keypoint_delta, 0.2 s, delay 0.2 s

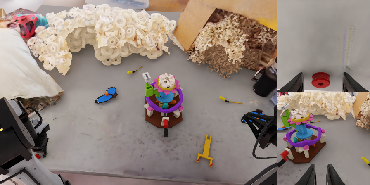R 359 525 316, -53 21 82, 84 5 53, 15. L -402 738 273, 0 97 -25, 100 1 2, 49. Camera 752, 0 78 62, 100 0 0

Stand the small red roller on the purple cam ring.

R500500500497499498504500503 L500500500456500500542501502
